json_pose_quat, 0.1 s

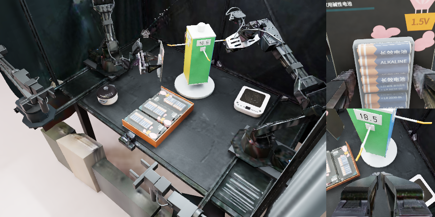R 131 -191 355, 23 55 -80, 92 -39 -1, 0. L 28 131 202, 76 -65 -10, -65 -76 -5, 50. Camera -758 -557 963, 53 44 -73, 64 -77 0
{"right": {"position": [0.131, -0.191, 0.355], "rotation": [0.174, -0.794, -0.522, -0.260], "gripper": 0.000}, "left": {"position": [0.028, 0.131, 0.202], "rotation": [0.216, 0.690, -0.273, 0.634], "gripper": 0.050}}

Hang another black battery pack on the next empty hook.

{"right": {"position": [0.132, -0.191, 0.355]}, "left": {"position": [0.038, 0.128, 0.202], "rotation": [0.221, 0.675, -0.257, 0.655], "gripper": 0.037}}
